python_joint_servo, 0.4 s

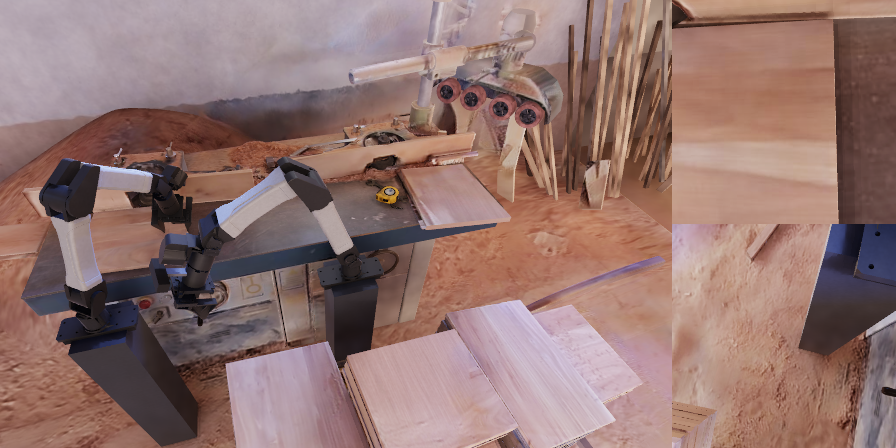R joints 97 109 83 -33 -4 -7, -61 73 83, -14 48 -86, 97 26 -1, 74. L joints -35 109 69 -31 -17 -26, 324 172 22, 42 6 -90, -8 -99 -11, 73. Camera -708 -130 927, 70 -18 -69, -25 -97 0
right.servo_j([1.694, 1.905, 1.441, -0.583, -0.078, -0.121])
right.gripper.move(0.074)
left.servo_j([-0.608, 1.899, 1.206, -0.545, -0.297, -0.451])
left.gripper.move(0.073)

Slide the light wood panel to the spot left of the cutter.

right.servo_j([1.694, 1.884, 1.440, -0.599, -0.072, -0.121])
right.gripper.move(0.073)
left.servo_j([-0.484, 1.889, 1.133, -0.577, -0.272, -0.336])
